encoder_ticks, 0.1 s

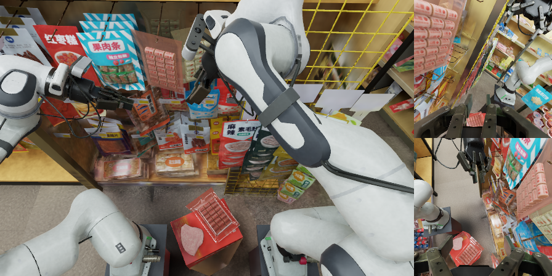R joints 5 -33 21 -112 35 99 -53, 319 54 1154, 10 49 -87, 98 -20 0, 88. L joints -45 -55 58 -135 -22 96 62, 351 264 1045, -6 -92 -39, -87 -14 47, 28. Camera -152 18 1682, 51 -1 -86, 0 -100 1
2106,1677,2290,773,2445,3175,1443,88,1533,1417,2707,509,1797,3143,2758,28

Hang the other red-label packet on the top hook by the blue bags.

2106,1677,2290,773,2445,3175,1443,88,1558,1374,2736,390,1774,3227,2809,28
